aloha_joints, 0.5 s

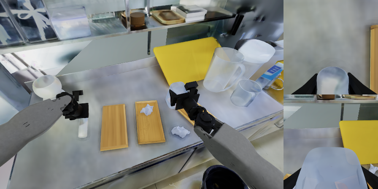R joints -9 -37 29 116 -40 -17 -27, 623 -142 205, 97 22 -11, 22 -98 0, 74. L joints 41 62 -57 -101 118 42 -55, 599 339 72, 38 2 -93, 7 -100 1, 41. Torso joints -318. Base. Head -4 47. Camera 164 54 683, 68 -3 -74, -5 -100 0
[0.711, 1.090, -0.998, -1.770, 2.051, 0.730, -0.966, 0.46, -0.150, -0.646, 0.513, 2.023, -0.694, -0.304, -0.468, 0.83, -0.318, 0.000, 0.000, 0.000, -0.066, 0.820]

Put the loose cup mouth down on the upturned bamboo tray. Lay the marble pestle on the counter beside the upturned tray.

[0.773, 1.089, -1.128, -1.768, 2.062, 0.676, -0.956, 0.00, -0.203, -0.547, 0.614, 1.982, -0.639, -0.321, -0.493, 0.61, -0.318, 0.000, 0.000, 0.000, -0.065, 0.820]
